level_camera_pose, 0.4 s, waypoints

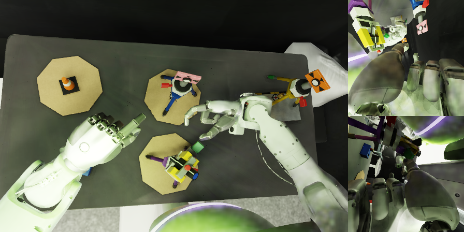R 193 668 70, -71 10 -70, 64 -32 -70, 49, tips -56 -60 201, -53 -119 200, -29 -73 101, -9 -77 96, 11 -85 87. L 19 554 71, 68 50 53, 15 -81 57, 29, tips -45 77 195, -45 114 195, -23 80 98, -2 81 92, 15 86 84. Camera 857, 19 97 16, 98 -19 0
R548667268429510430564468430049t500500500i500500500m500500500r500500500l500500500 L505639268568550553515419557029t500500500i500500500m500500500r500500500l500500500

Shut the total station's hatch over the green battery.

R546668265429510430564468430070t496509501i495490501 L505639268568550553514419557032i500499500
